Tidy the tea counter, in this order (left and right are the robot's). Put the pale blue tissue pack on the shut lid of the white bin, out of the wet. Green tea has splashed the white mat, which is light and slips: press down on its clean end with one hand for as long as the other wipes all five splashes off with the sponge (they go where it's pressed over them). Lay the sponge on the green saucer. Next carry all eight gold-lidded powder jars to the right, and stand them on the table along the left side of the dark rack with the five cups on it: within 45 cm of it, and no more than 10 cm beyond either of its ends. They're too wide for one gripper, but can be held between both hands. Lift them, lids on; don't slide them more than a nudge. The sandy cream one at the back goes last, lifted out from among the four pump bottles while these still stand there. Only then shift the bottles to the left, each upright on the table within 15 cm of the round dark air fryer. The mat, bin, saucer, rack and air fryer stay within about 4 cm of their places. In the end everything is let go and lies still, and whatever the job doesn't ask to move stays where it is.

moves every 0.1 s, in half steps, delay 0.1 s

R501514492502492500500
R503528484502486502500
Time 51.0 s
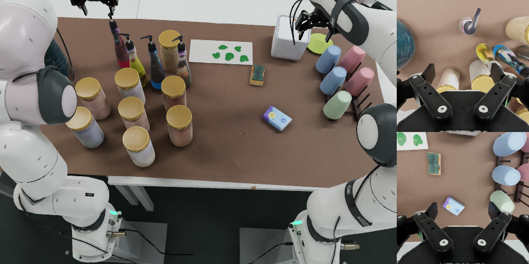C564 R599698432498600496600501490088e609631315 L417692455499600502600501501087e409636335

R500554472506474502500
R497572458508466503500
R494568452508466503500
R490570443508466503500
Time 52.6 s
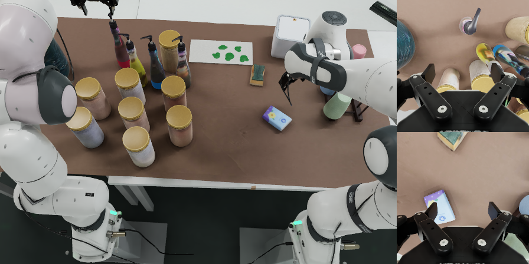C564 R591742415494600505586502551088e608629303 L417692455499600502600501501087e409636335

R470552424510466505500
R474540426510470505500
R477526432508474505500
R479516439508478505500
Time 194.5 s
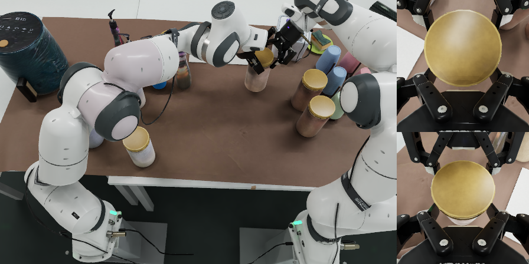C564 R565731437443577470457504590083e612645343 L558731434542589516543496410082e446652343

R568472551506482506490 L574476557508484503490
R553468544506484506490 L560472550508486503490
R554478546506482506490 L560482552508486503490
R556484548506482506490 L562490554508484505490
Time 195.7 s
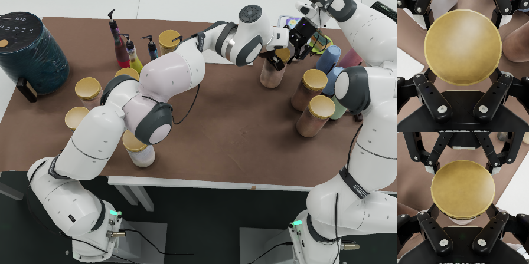C564 R584740449446576463447503584083e618661358 L577740444541589521553495415082e461676352

R492500503506494502490 L497504512508496505490
R492500503506494502490 L497504512508496505490
R492500503506494502490 L497504512508496505490
R492500503506494502490 L497504512508496505490
R492500503506494502490 L497504512508496505490
R494500504506494502490 L495504510508496505490
R496500506506494502490 L491504509508496505490
R503500512506494502490 L484504505508496505490
R509500515506494502490 L478504500508496505490
R518498521506494502514 L469504494508496505514
R524496524504494502505 L459502487507496508505
R526490524504496502505 L455496483505498510505
R528484522 L455478485507498510500e469440484
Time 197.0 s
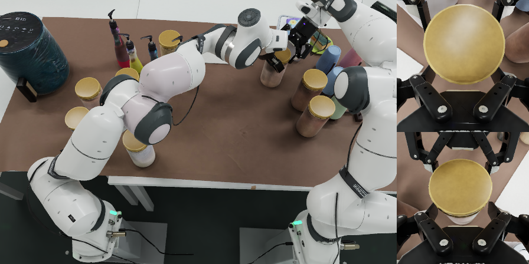C564 R585741451446576464446501584087e618662359 L576744444541589521553495416087e461675351

R521458510 L462430497510498505500
R516432501 L464396505510498503500
R512404493 L465372511512498503500
R509388489 L463362511512498505500
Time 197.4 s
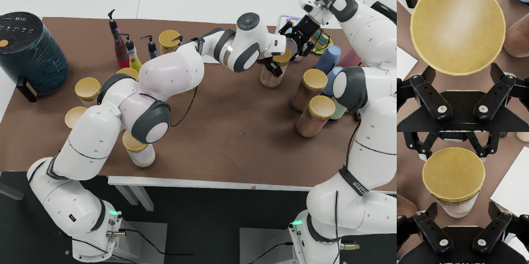C564 R587741455445576466446499584088e619666361 L575744441541589519554494416087e460672351

R509390485 L463370509513498507500
R507398483 L467378511511498507500
R505422482 L469404512511498507500
R503442480 L471424516513498507500
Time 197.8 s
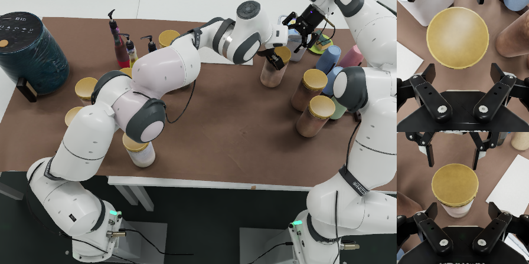C564 R588730456446577466445498583088e620666361 L574733440541589519553494416087e458668349

R502456478494498498500 L473438520513496507500
R502462478494498498500 L473444520513496507500
R502464478494498498500 L475444520512496505500
R503464480 L475444520512498505500
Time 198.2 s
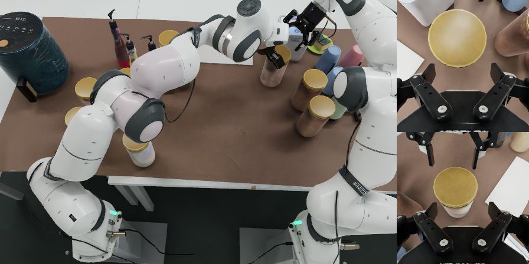C564 R588728456446577466445498583088e620666361 L574731440540589519553494416087e457667349

R503468484 L477448518510498505500
R503476488 L481462511508500505500
R503486492 L486482505
R502494494 L494498502
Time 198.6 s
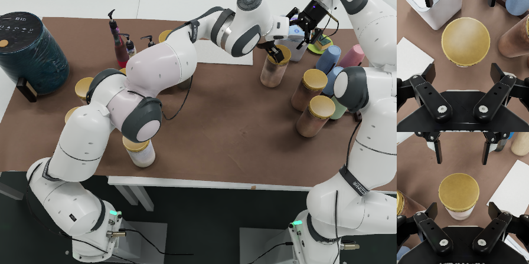C564 R588724454446576464444500583088e620666361 L571724442538589524554499416087e456665348

R500498494 L500510500
R500500496 L500512500
R500502496 L500510500
R500502496 L502508500
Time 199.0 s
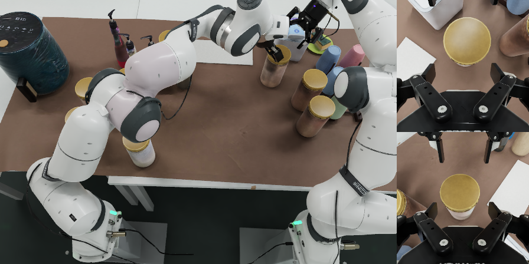C564 R588723454447576464444500583088e620665361 L571724442538589524554500416087e456664348

R500502496 L502504502
R500502496 L504502502
L504500502
L504500502
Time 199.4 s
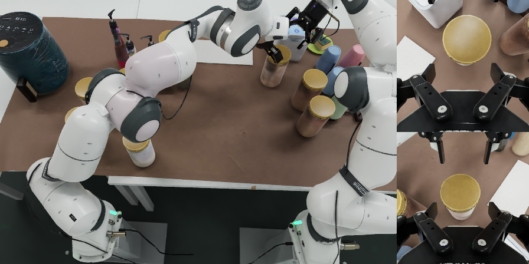C564 R588724453447576463444500583088e620665361 L570725442537590524554500416087e456664348

L504500502
L504500502
hold
R500502504
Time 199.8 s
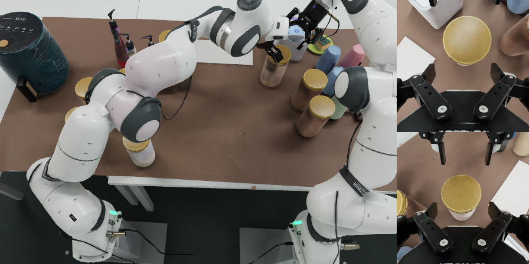C564 R588723453447576463444501583088e620665360 L571724442538589524554500416087e456664348

R500502504
R500502504
R500502504
hold
hold
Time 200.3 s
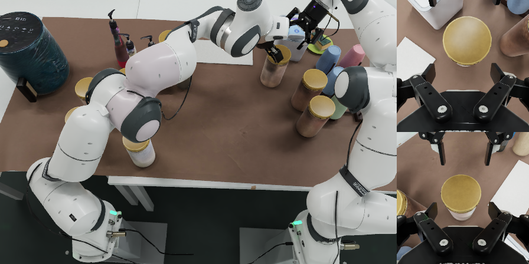C564 R588724453447576463444501583088e620664360 L571725442538589524554500416087e456664348

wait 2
R479498494500502500495 L492480497500504498495
R459496487500504498495 L485462493500508496495
R430492479500508498500 L467444482500514494500
R409486469500510496500 L450432472497520492500
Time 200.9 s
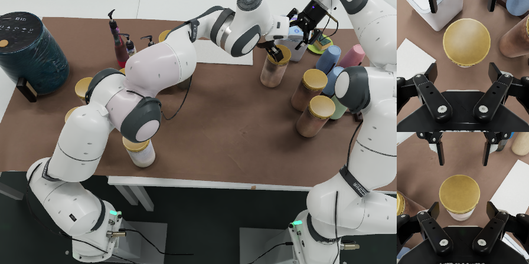C564 R586724453447577464445500583083e619663359 L571723443539589525553500415082e455663348

R397482462500514496500 L433428461495524492500
R421482468498512498500 L443446460496518494500
R423482466498514498500 L434458453495520492500
R421484466498516500500 L430466443495522492500
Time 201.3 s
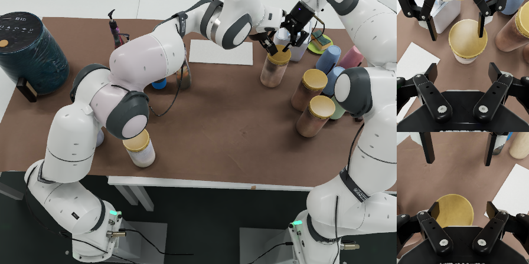C564 R574723449449579467448502585082e614655353 L565713441543587523546500411082e448656346

R407484465498518500500 L419470438495526490500
R420486470496516502500 L428474447495520492500
R415484466496516502500 L422476444495520492500
R413482466498518502500 L419478440497520492500
